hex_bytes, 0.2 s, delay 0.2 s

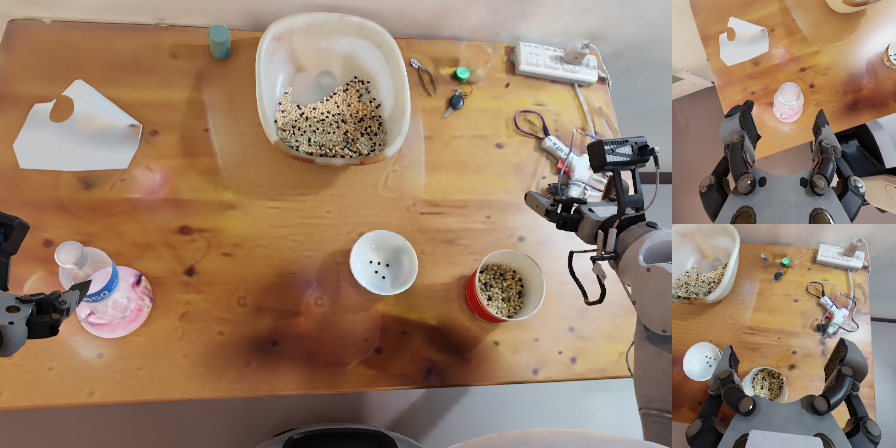R 434 651 318, -14 61 78, 99 1 17, 121. L -238 616 152, 19 71 67, 96 1 -28, 75. Camera 855, 13 93 35, 99 -14 0

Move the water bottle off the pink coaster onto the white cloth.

8008008008008008000008077FD8D67EF7F87F6852
